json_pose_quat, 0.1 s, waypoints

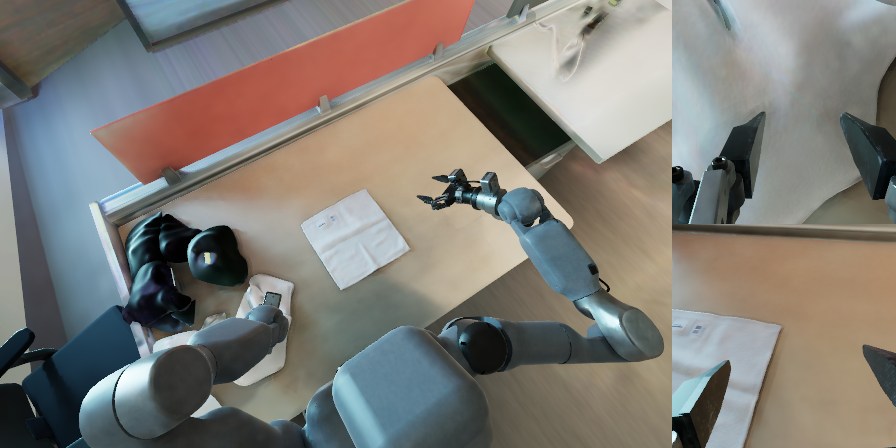R 419 -469 224, 77 28 -57, 34 -94 0, 88. L 304 195 82, 14 15 -98, -63 -75 -20, 51. Camera 114 52 1155, 34 -20 -92, -51 -86 0
{"right": {"position": [0.419, -0.469, 0.224], "rotation": [0.082, -0.873, -0.154, -0.456], "gripper": 0.088}, "left": {"position": [0.304, 0.195, 0.082], "rotation": [0.095, -0.934, 0.342, -0.039], "gripper": 0.051}}

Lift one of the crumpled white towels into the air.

{"left": {"position": [0.303, 0.195, 0.060], "rotation": [0.094, -0.934, 0.342, -0.037]}}
